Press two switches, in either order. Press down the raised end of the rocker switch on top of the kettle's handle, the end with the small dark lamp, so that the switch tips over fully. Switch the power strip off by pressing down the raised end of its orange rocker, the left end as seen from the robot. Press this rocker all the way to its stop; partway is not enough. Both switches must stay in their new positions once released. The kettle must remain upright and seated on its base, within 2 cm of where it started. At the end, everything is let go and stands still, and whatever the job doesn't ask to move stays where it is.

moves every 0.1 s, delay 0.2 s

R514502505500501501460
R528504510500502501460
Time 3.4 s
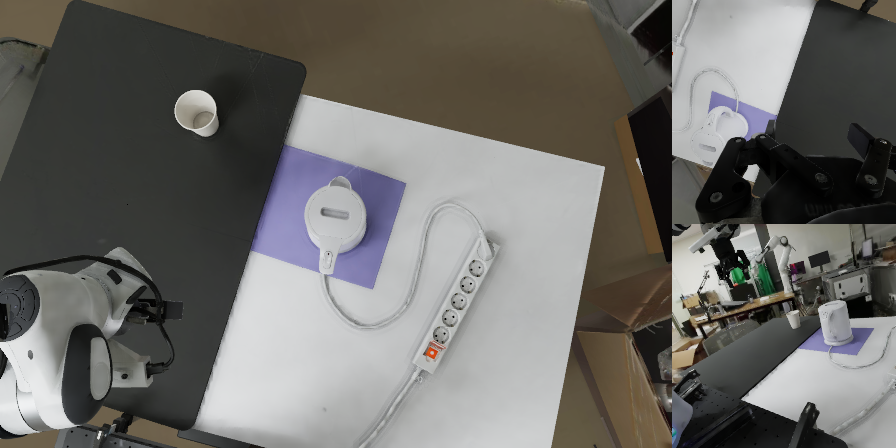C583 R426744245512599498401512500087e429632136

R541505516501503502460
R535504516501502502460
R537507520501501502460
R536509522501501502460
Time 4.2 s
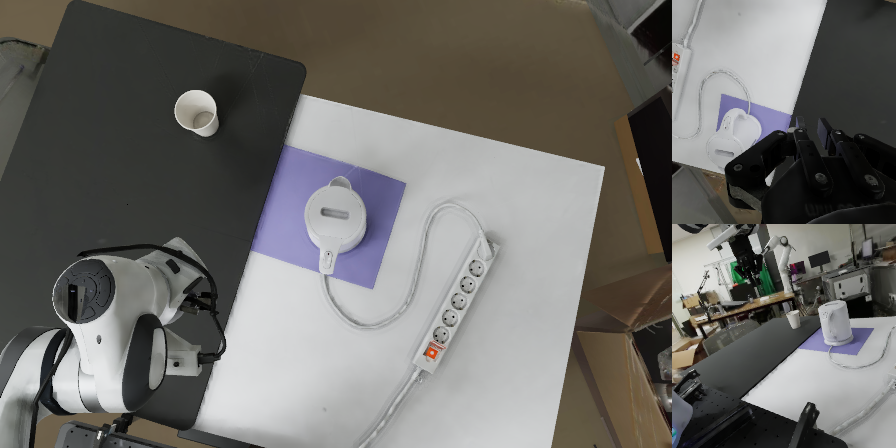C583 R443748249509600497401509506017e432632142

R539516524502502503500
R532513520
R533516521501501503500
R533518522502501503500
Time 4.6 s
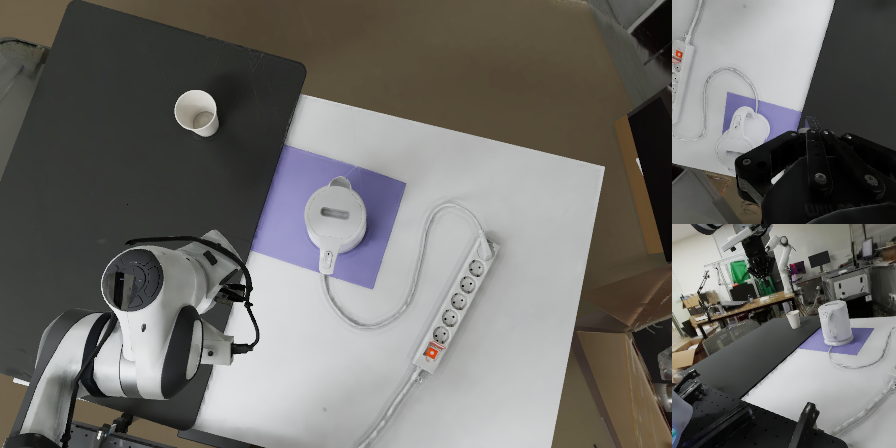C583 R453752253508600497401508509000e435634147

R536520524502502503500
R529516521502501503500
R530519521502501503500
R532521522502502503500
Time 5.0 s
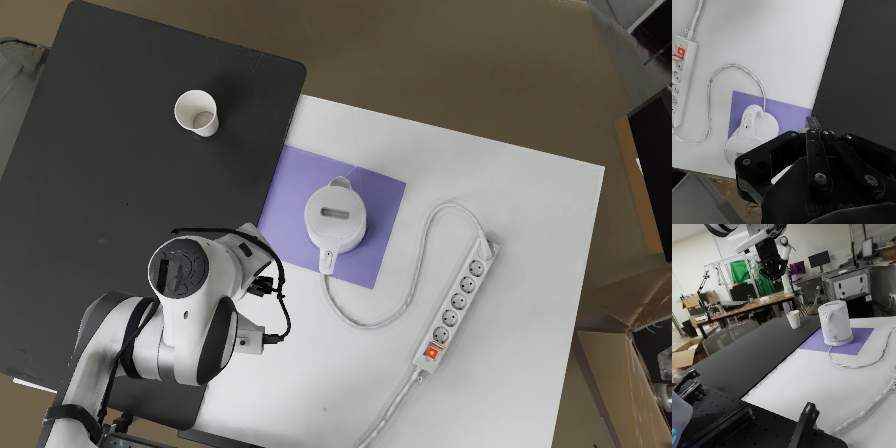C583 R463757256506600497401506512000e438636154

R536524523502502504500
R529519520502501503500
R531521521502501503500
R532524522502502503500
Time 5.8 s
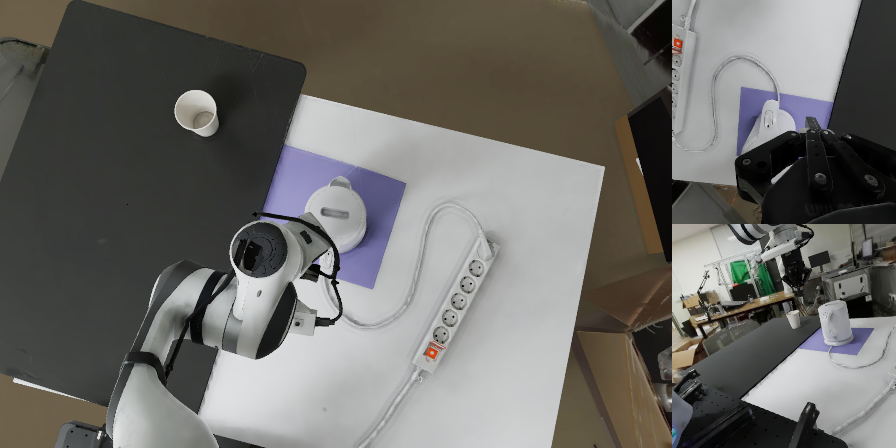C583 R480770263502600498402502518000e447643167

R519516517
R517514516
R515512514
R513509513
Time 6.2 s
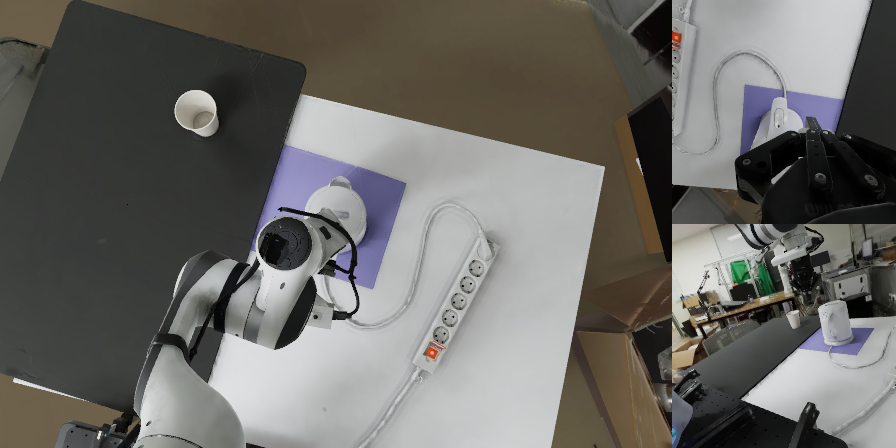C583 R486776265501600498402501518000e450646172

R512507512
R512506511
R512506511
R512507510
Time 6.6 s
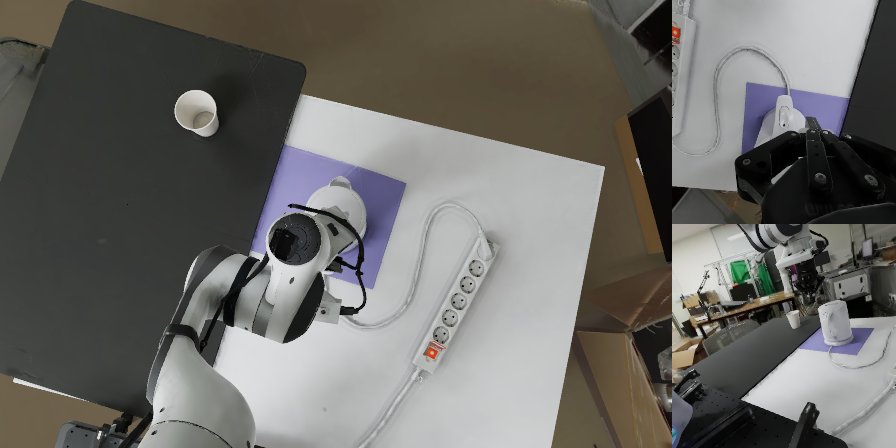C583 R488779267501600498402501518000e452649175

R510505509
R508503509
R506501508
R505500508
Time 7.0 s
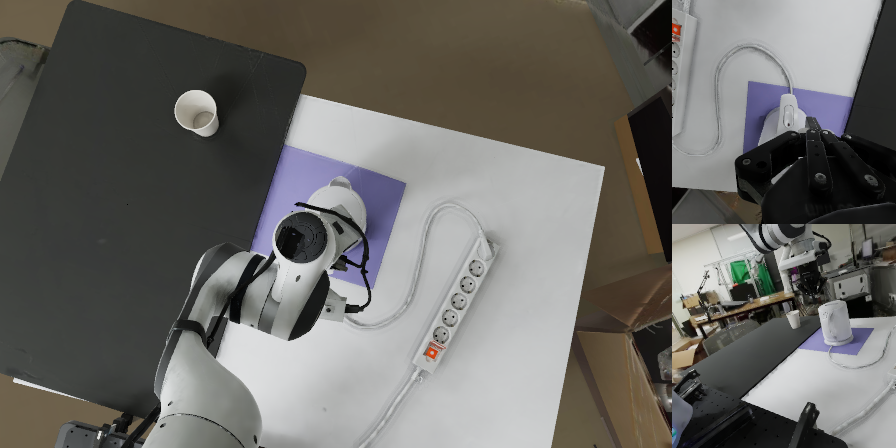C583 R490781268501600498402501518000e453650176

R504499507
R504499507
R504500506
R503501504
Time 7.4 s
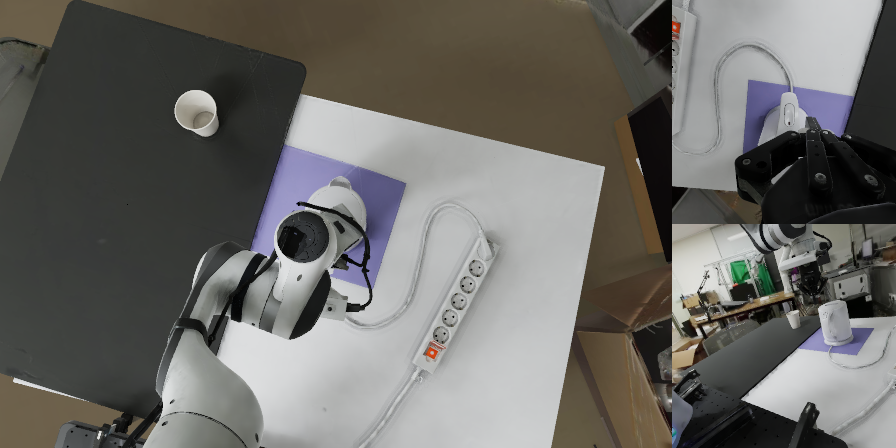C583 R490781268500600498402501518000e453651177

R502501502
hold
hold
hold
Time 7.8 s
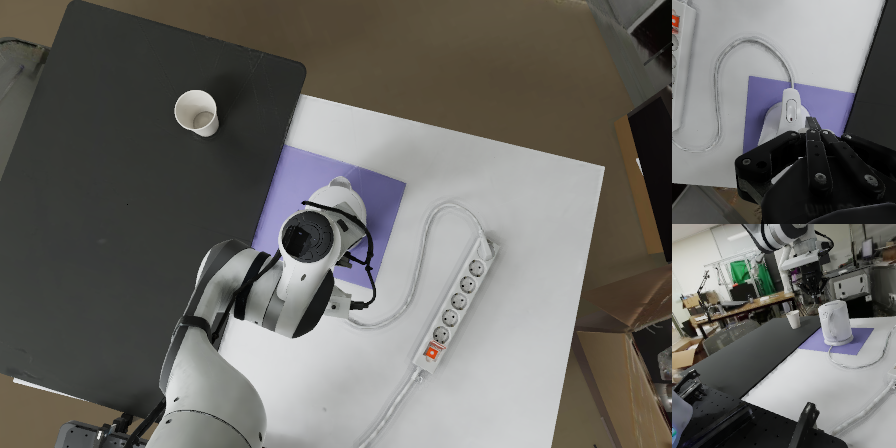C583 R491781270500600500402500517000e454651177

hold
R506509498
R511517497
R515522496500499500500
R515522496
R511520498
R506517500
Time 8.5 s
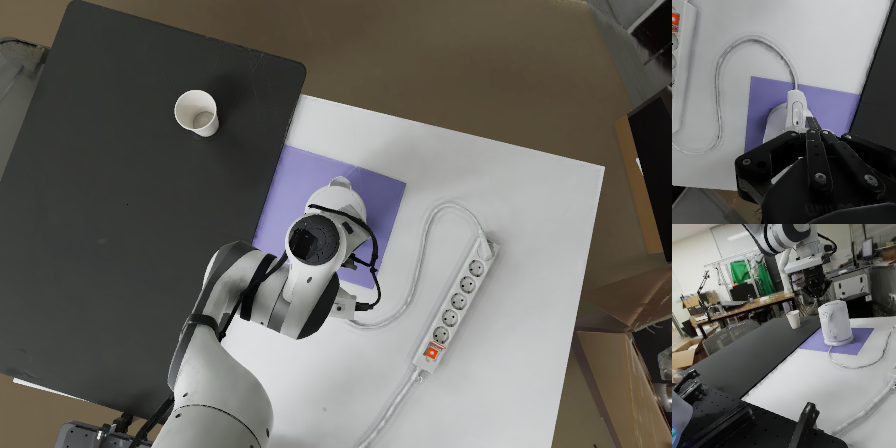C583 R494785269500600500401500517000e455653178

R503513502
R501510503
R501508503
R501507503
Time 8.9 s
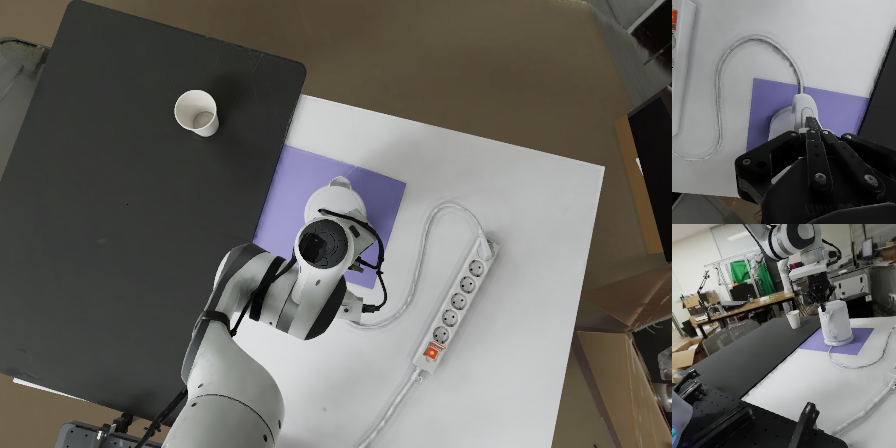C583 R496790268500600500401500517000e457655181

R500506503
R500505503
R500505504
R500504504
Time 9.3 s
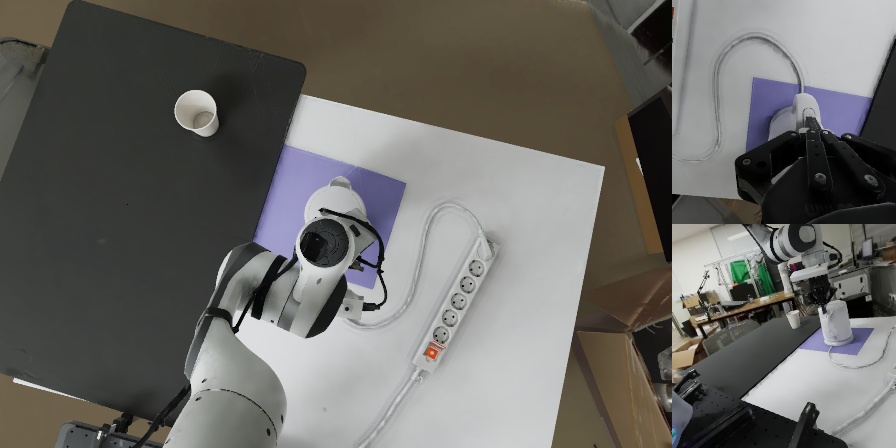C583 R497792269500600500401500517000e458657182

R500504504
R499504503
R499504503
R499504502
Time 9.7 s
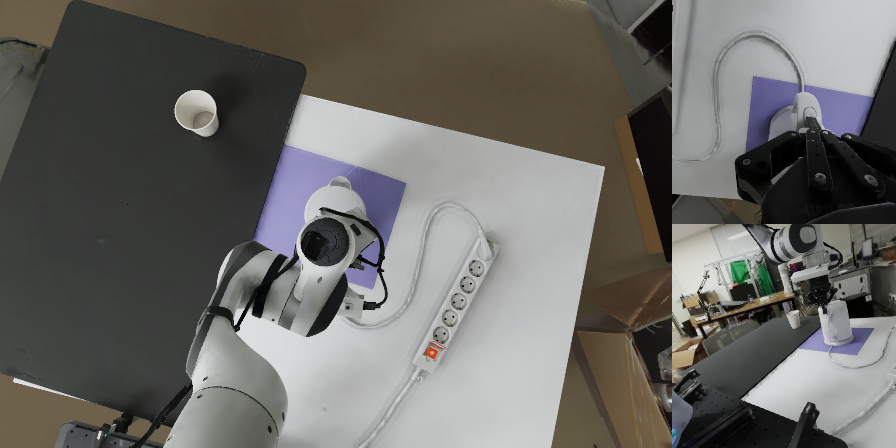C583 R497792269500600500401500517000e458657182

R499504502
R499504502
R499504502
R499504502
R499504501
R498504500
R498504500
R498503500
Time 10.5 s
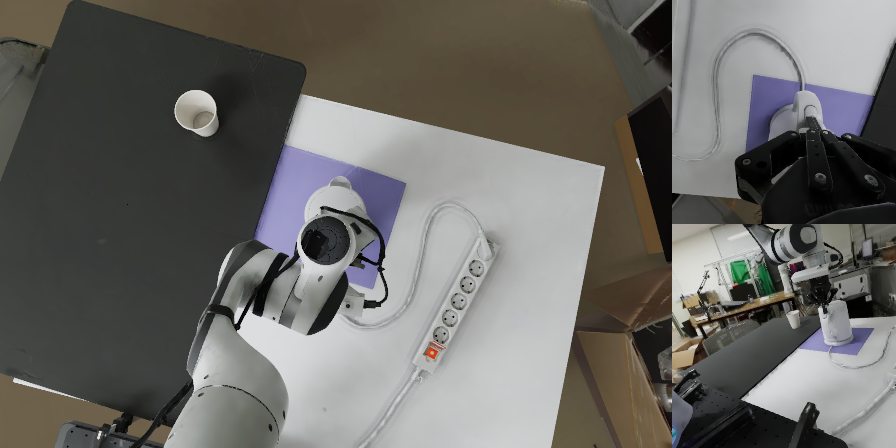C583 R497793270500600500401500517000e458657182

R498503500
R498503500
R498503500
R498503500
R498503500
R498490498
R498477496
R508470487500502499500
R517464478501504497500
R524461469500505496500
R529467459500507496500
R531475453500507496500
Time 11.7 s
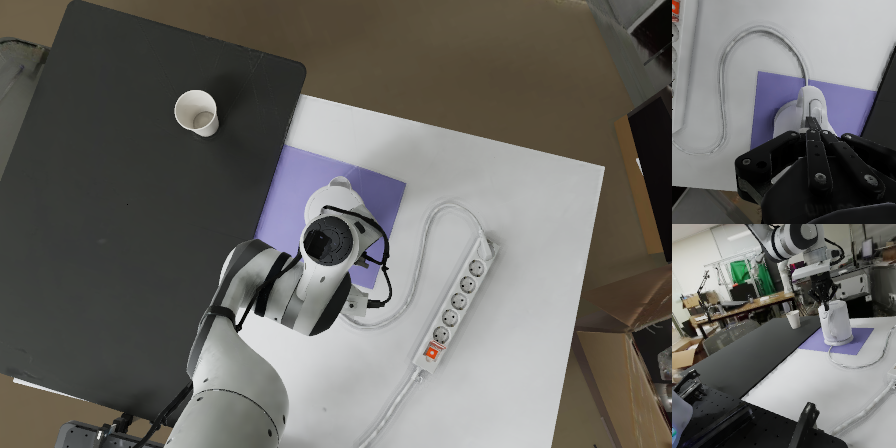C583 R500789270502600502402502518000e458656181

R531482451500507496500
R532489451501507495500
R531493452501506494500
R530495454501506494500
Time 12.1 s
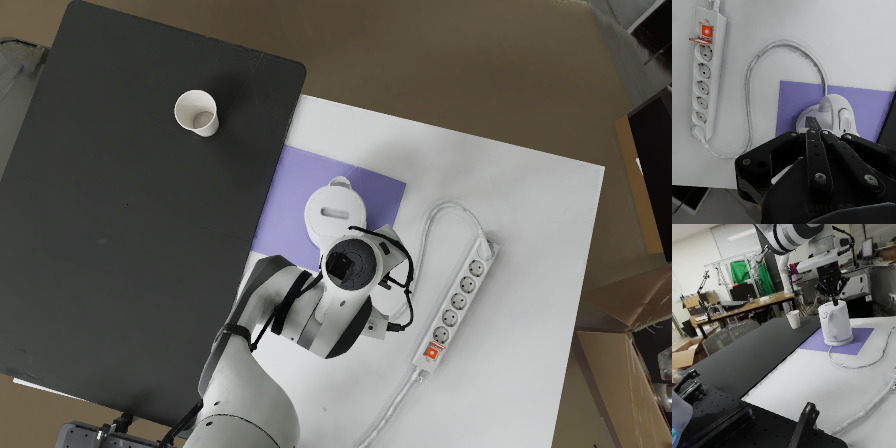C583 R511785262505600502403504525000e458652177

R529498455501506494500
R529500456501506494500
R529501457501506494500
R529504458502507494500
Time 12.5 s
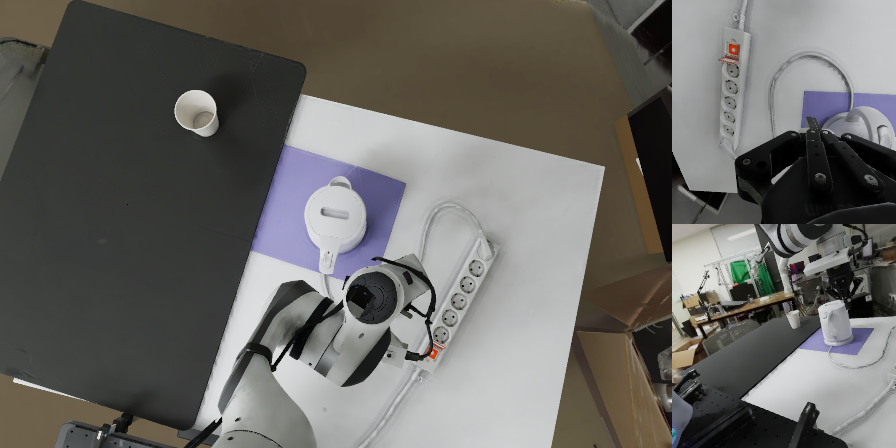C583 R523787252510599503406509532000e461651174

R529507460502507494500
R528511462502507494500
R527516464501507495500
R527519465501508495500
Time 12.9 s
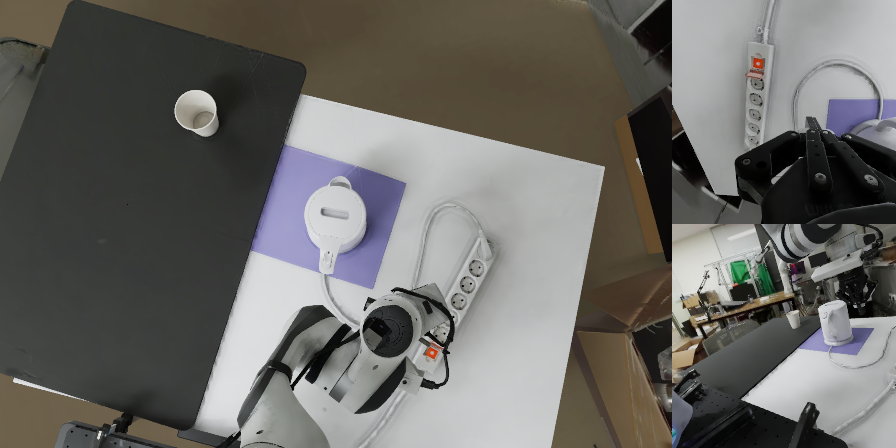C583 R533790242516599505408513537000e463652173

R526521467501508495500
R525524469502508494500
R523526471502508495500
R520526474502508495500
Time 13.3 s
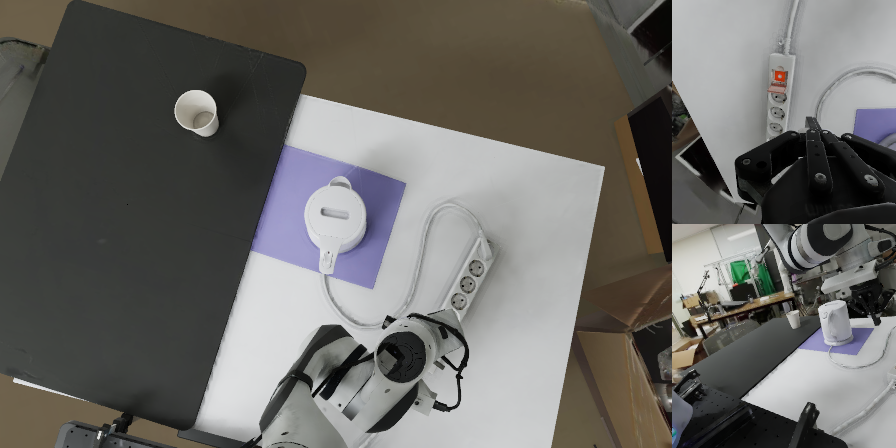C583 R543797233521598505411517543000e467655175

R514519480502507496500
R510516486501505498500
R507514490501503499500
R507511493501503499500
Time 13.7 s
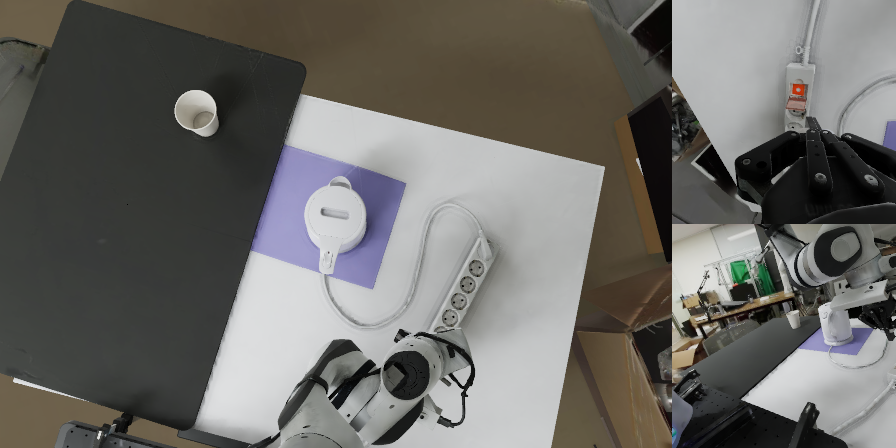C583 R549807226525597504415520548000e472661178

R507510495
R506508496
R505506497
R505505498
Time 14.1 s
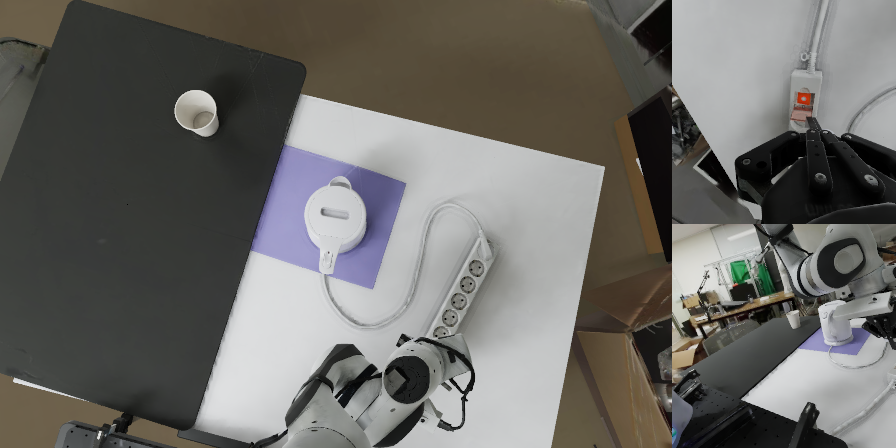C583 R551812224526596504415521549000e474664179

R504504498
R504503499
R503503499
hold
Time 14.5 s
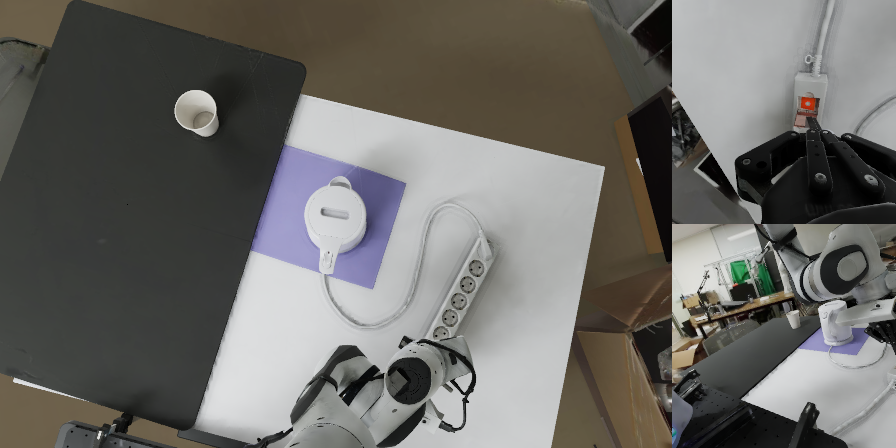C583 R552815223527596503416522549000e476667180

R501498500
R500495501
R499494501
R499494501
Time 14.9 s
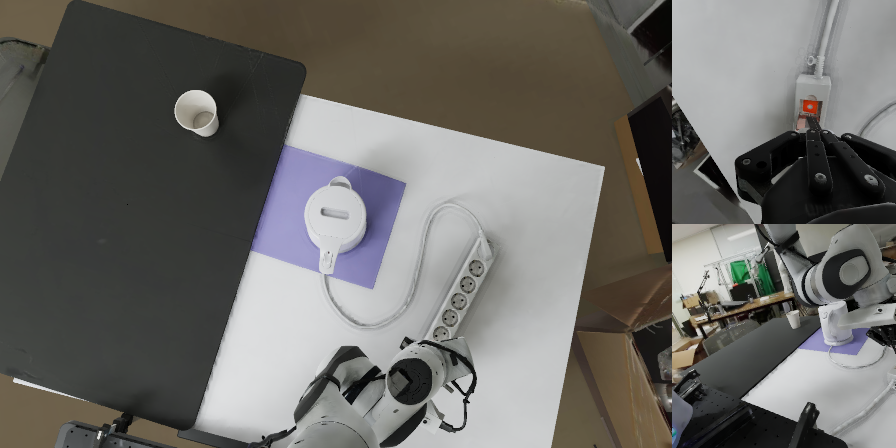C583 R553817222527596504416522549000e477668181

R499494500
R498494499
R498494499
R497496499
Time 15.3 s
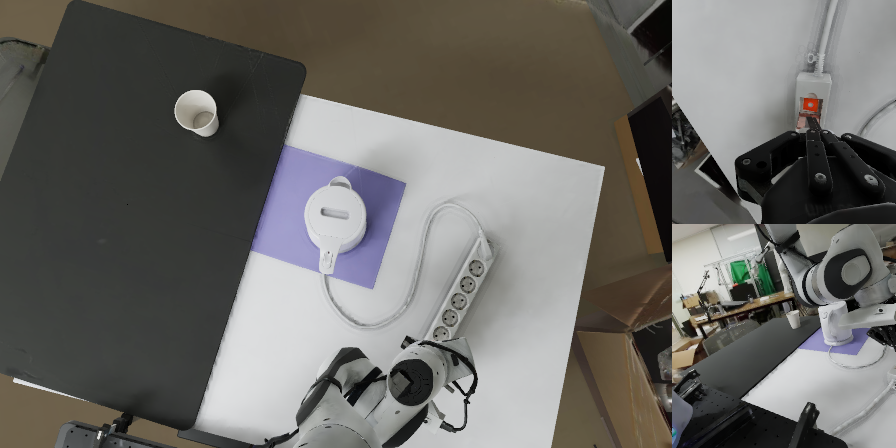C583 R553817223527596505416521550000e478668180

R496498498
R495500497
R495500496
R497500496
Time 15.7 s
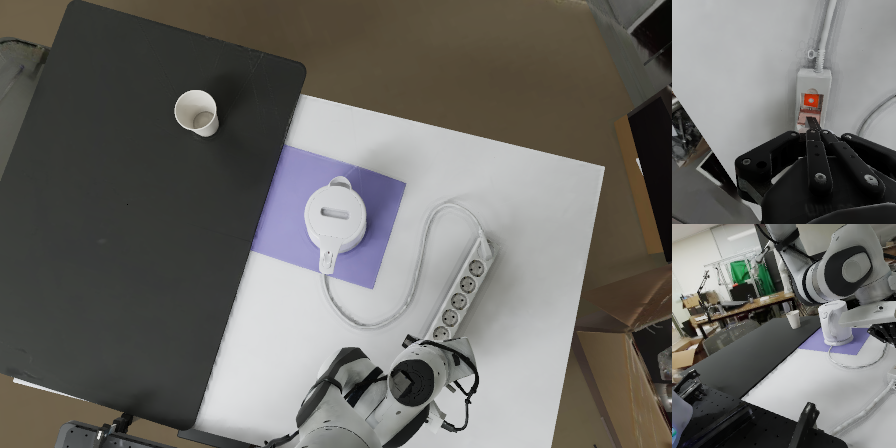C583 R554815223527596505416521551000e478668179

R498500498
hold
hold
hold
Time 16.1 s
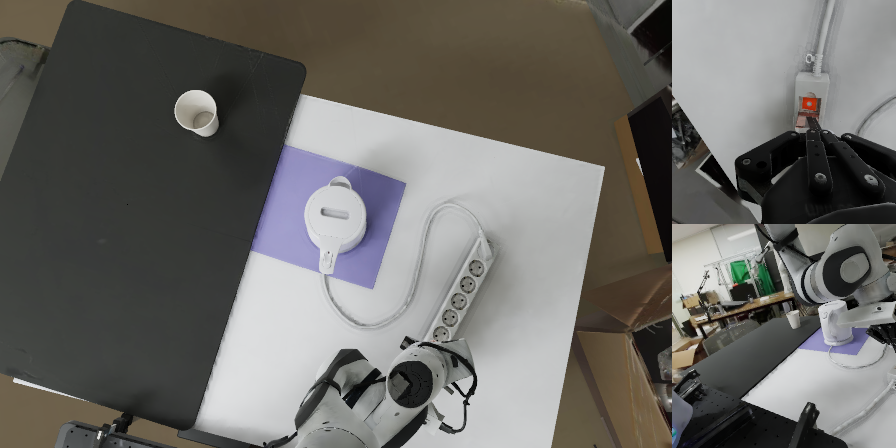C583 R553815223527596505416521551000e478667179

R501510499
R501518498
R502524498
R503523499
R505524501
R508522504
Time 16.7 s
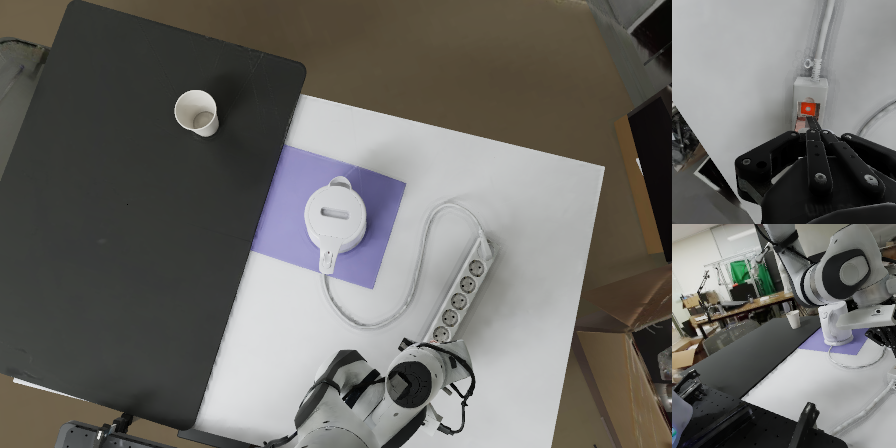C583 R551818221526597504416520551000e478668180

R510520507
R511519508
R511518508502500498500
R511516508502500498500
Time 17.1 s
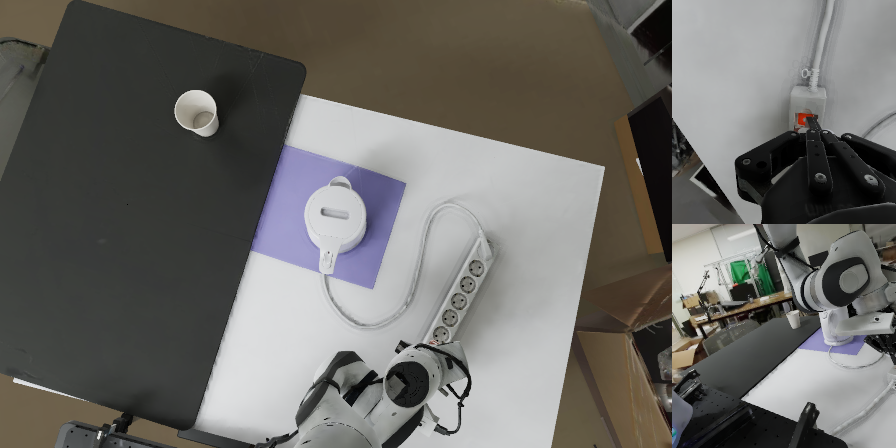C583 R550821220525597503416520550000e479670181

R511515508502500498500
R510515508503500498500
R510514507503500498500
R510514507503500498500
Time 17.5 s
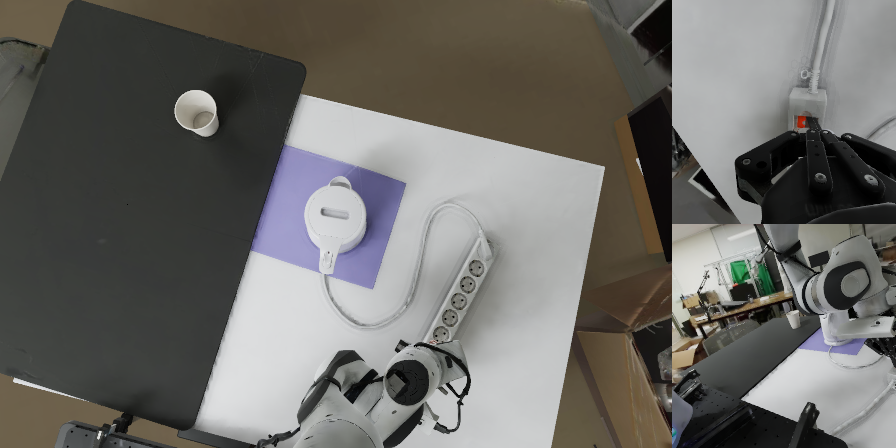C583 R550823220525597502416520550000e480672181

R510514506502500498500
R510513507
R510512507502500498500
R510511507502500498500
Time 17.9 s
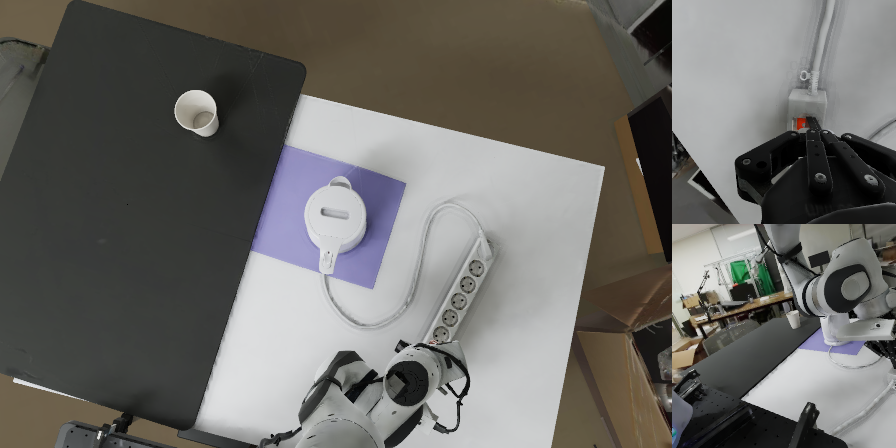C583 R550825220524597503416520550000e480673181

R510510507502500498500
R510509507502500498500
R510509507502500498500
R508509506
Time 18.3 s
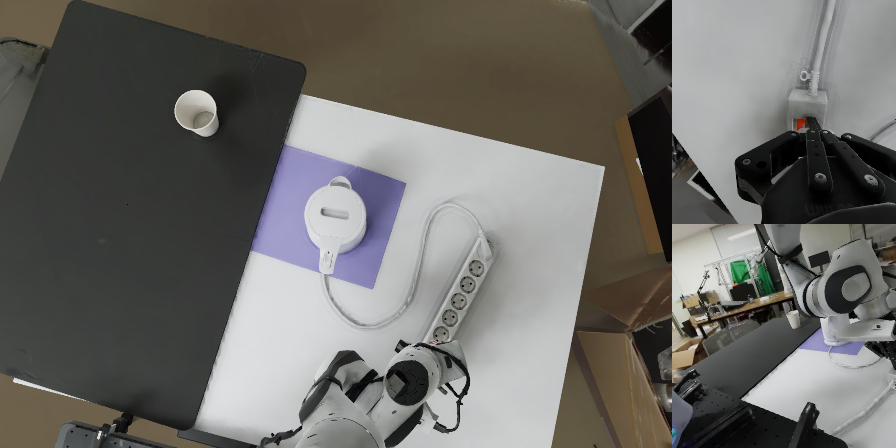C583 R551825220525597503416520550000e481674182

R506508504
R503505502
R500504500
R499503499
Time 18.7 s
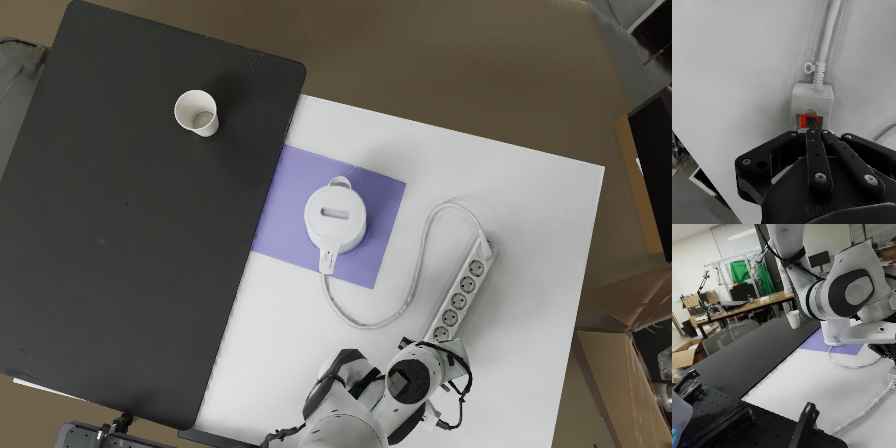C583 R553827222526596504416521550000e481676182

R498503499
R498503499
R498503499
R498503499
R498503499
R498503499
R498503499
R498503499
R498490498
R498477497
R494455495
R490434492
R484418488499500501540
R481431484498500502540
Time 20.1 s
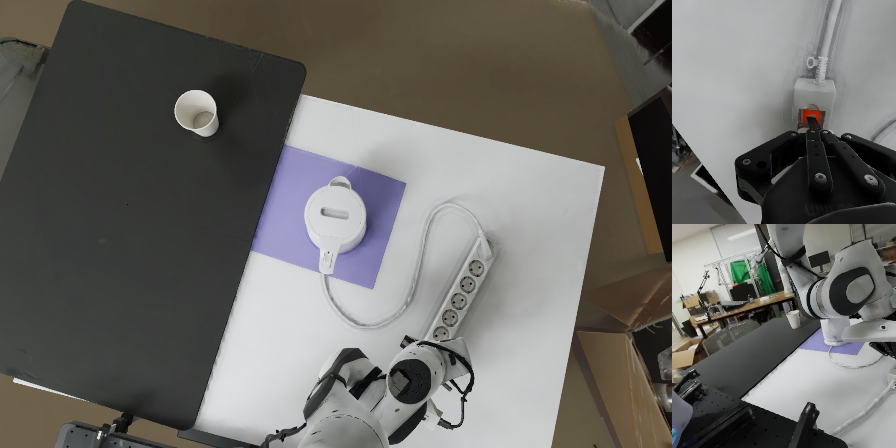C583 R554824223527596506416521551000e481674181

R475429480497499502540
R475450481496498502540
R478465482496498502540
R481478485496498502540
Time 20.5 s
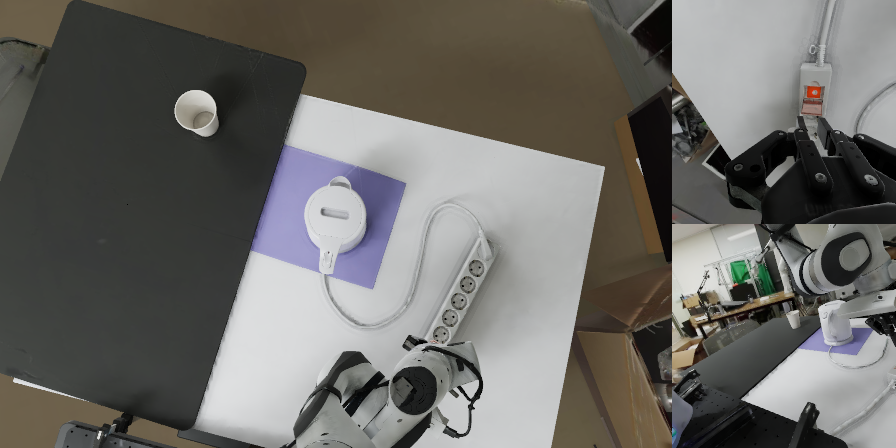C583 R554807223528596507417520552027e476663176

R484486486496499502540
R487488487496499502536
R488488488497499502526
R490487491498499501517
